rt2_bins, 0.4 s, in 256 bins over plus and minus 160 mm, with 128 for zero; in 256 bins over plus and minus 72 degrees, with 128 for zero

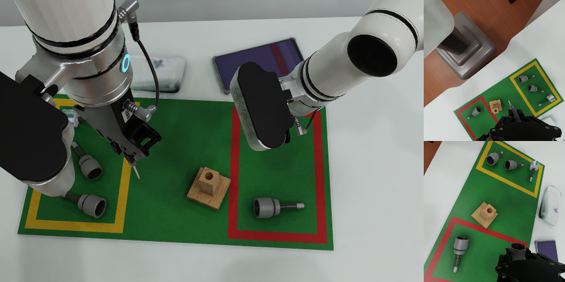R 426 -105 105, 21 25 -94, 94 22 27, 30. L 314 67 304, 0 0 -100, 63 78 0, 10. Camera 100 -4 763, 42 -4 -91, -9 -100 0

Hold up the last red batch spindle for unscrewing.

0 134 123 122 117 130 133 255 128 128 128 128 128 91 255
